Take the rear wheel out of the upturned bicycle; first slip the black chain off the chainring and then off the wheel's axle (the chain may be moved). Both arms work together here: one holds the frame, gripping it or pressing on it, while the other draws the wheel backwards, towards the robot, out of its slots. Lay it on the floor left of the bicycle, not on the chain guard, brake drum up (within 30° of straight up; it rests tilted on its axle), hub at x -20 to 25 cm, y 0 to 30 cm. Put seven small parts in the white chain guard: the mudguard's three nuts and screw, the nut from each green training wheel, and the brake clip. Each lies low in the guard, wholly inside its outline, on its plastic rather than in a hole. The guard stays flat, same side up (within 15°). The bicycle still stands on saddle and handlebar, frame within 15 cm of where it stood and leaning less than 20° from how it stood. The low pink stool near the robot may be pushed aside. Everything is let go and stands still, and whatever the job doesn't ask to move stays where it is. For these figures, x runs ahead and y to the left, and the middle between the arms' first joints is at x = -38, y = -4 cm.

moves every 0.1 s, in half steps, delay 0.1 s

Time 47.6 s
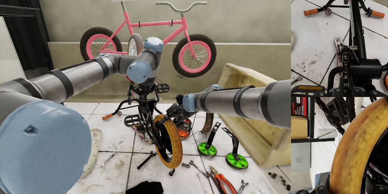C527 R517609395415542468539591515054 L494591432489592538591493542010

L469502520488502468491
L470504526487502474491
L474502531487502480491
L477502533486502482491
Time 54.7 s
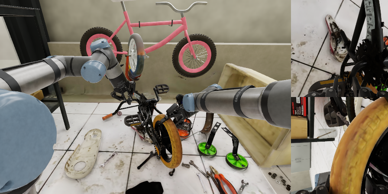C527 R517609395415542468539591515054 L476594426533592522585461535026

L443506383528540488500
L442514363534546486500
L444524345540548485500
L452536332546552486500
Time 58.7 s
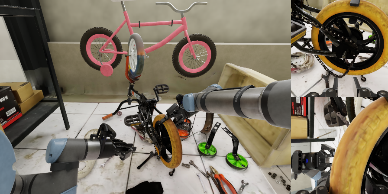C527 R517609395415542468539591515054 L483626377574546549558491419026

L589560528517514496500
L584560519515514496500
L575558510513512496500
L566552503511510495500
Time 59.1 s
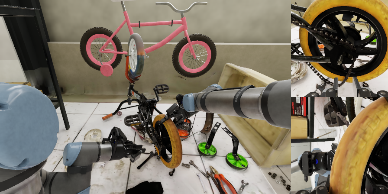C527 R517609395415542468539591515054 L495634382578541547552497415026

L553544499509508495500
L538532499506506497500
L526522499504504499500
L514512500
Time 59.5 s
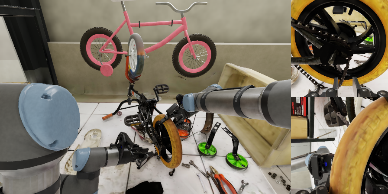C527 R517609395415542468539591515054 L502639382581538545549499413026

L508506501
L504502501
hold
hold
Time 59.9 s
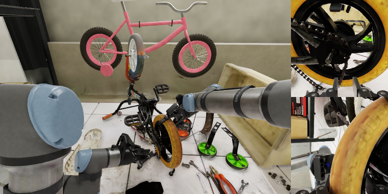C527 R517609395415542468539591515054 L503640382581538545548500413026

hold
L511504506
L521510511
L528514516
L534516519
L534516519
L530514516
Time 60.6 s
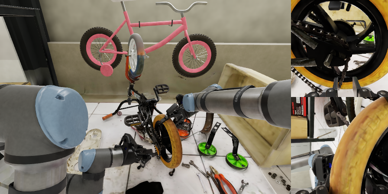C527 R517609395415542468539591515054 L506642384581538545548500413026

L528512516
L524512515
L524510513
L522510513
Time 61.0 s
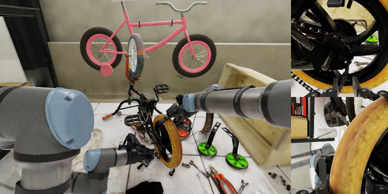C527 R517609395415542468539591515054 L510643386581538545548500413026

L520510513
L519510511
L517508510
L513506508
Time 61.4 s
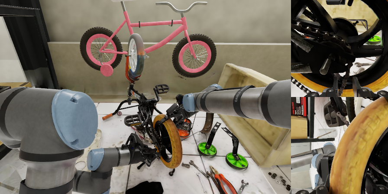C527 R517609395415542468539591515054 L512644387581538545548500413026

L513506508
L511506506
L511506506
L509506505
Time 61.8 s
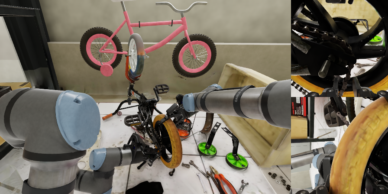C527 R517609395415542468539591515054 L514645388581538545548500413026

L509504505
L509504505
L507504505
L507504505
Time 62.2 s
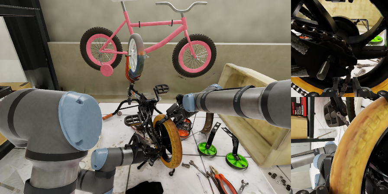C527 R517609395415542468539591515054 L515646389581538545548500413026

L507504505
L507504505
L506502503
L506502503
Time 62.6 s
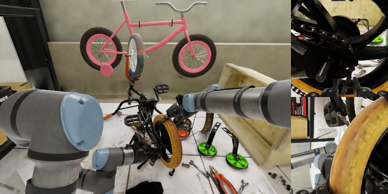C527 R517609395415542468539591515054 L516646389581538545548500413026

L506502503
L506504503
L507504505
L505504505
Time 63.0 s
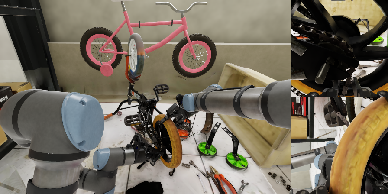C527 R517609395415542468539591515054 L517646390581538545548500413026

L506502503
hold
L502500500500500500474
L500500500500500500474
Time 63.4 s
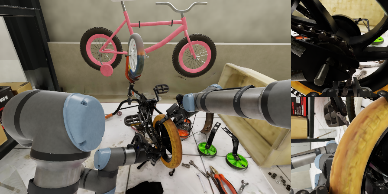C527 R517609395415542468539591515054 L517647390581538545548500413026

L500500500500500500474
hold
L500500500500500500486
L500500500500500500490
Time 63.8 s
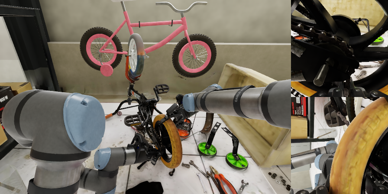C527 R517609395415542468539591515054 L518647390581538545548500413011

L500500500500500500490
L500500500500500500490
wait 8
L499492490
L501482480
L500474470
L501466464
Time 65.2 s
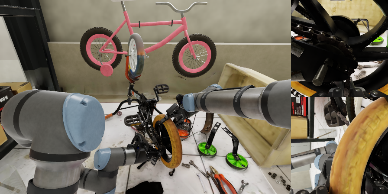C527 R517609395415542468539591515054 L518646389581538545548500412010

L501462460
L501462460
L499460460
L499458462
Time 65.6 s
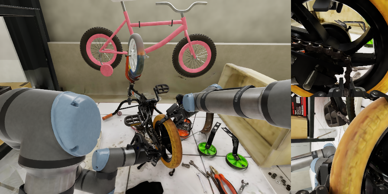C527 R517609395415542468539591515054 L518642385581538545548500412010

L495454465
L494452469
L491450475
L489448476
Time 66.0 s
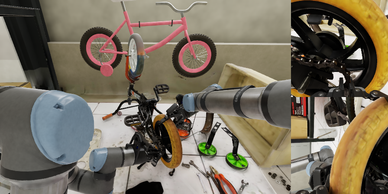C527 R517609395415542468539591515054 L517637381581538545548500413010

L485448480
L483448480
L476456481498498500490
L470464482496496499490
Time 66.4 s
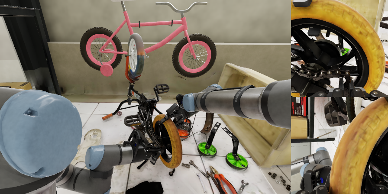C527 R517609395415542468539591515054 L516631378581538545548500413010

L472474486
L467484488494496499490
L463492489494496499490
L467496492494496499490
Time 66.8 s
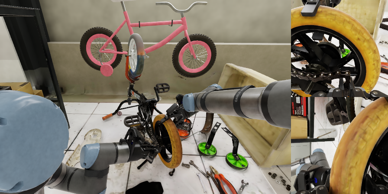C527 R517609395415542468539591515054 L512627376580538545550498413010

L465504493492496499490
L462510495492494499490
L468510496492496499490
L474520501492494499490
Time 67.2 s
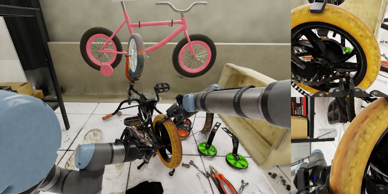C527 R517609395415542468539591515054 L508628376580540546551495414010

L477528503492494499490
L483526506492494499490
L487532508492494499490
L489536511492494501490
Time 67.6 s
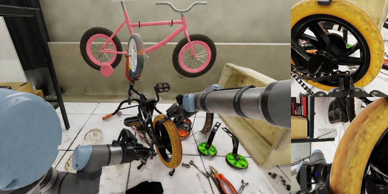C527 R517609395415542468539591515054 L505630376579541546553493416010

L491532509492496501490
L489536509492494501490
L489538511492494499490
L491534509492494499490
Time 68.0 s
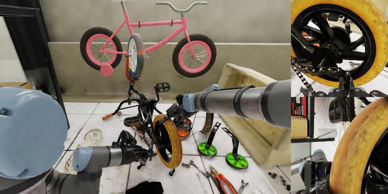C527 R517609395415542468539591515054 L504634377578542546555490417010

L490536513492494499490
L490538515492494499490
L490532513492496499490
L489530521492496501490
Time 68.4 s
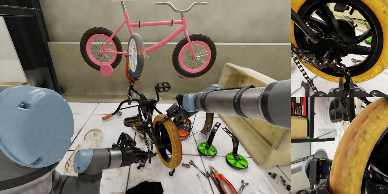C527 R517609395415542468539591515054 L503639378577544547557487419010

L489528525492494501490
L489522523492496501490
L488522529492494499490
L487518535492494499490
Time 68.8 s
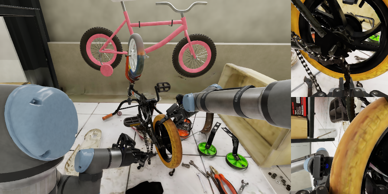C527 R517609395415542468539591515054 L502642381576545547559484420010

L490516531494496499490
L489514535494496499490
L489516537494496499490
L490512533494496499490
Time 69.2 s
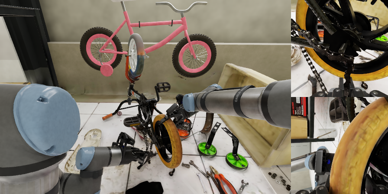C527 R517609395415542468539591515054 L501644385575546547560482422010

L489514535494496499490
L489514537492494501490
L490512533494496501490
L489514535492494501490
